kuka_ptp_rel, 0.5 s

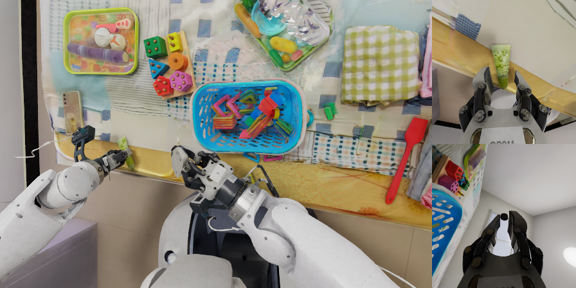R joints -59 -54 0 -84 -174 21 27, 389 51 244, 57 82 0, -43 30 85, 15. L joints 68 -49 -22 -69 -3 36 -25, 347 351 27, 19 8 -98, 41 -91 0, 47. Camera 454 -177 701, -10 31 -95, -3 -95 -31

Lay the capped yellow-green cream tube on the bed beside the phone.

R: GRIP(0.0)
L: PTP_REL {A1 0.07, A2 -1.64, A3 0.22, A4 2.92, A5 0.21, A6 -1.41, A7 0.52}
